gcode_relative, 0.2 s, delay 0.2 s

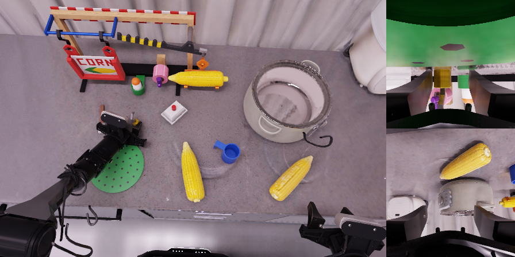R 205 -329 169, 80 -10 -59, 13 99 1, 72. L 486 199 16, 81 -27 -53, 32 95 2, 47. Camera 139 0 772, 40 -1 -91, 3 -100 2

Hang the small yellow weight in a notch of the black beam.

T1 G91 G1 X0.0 Y0.0 Z0.0 A0.0 B0.0 C0.0 S72.2
T2 G91 G1 X0.0 Y0.0 Z0.0 A-0.1 B-0.2 C-0.1 S47.3
